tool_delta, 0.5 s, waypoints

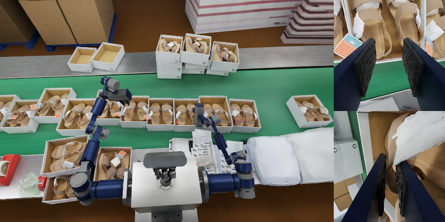R 221 1175 805, -11 63 77, 0 78 -63, 9. L -287 1044 767, 20 96 18, 98 -18 -10, 28. Camera 1300, 0 83 56, 100 -1 0

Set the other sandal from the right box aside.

R499493492500500500491 L500500500500500500499
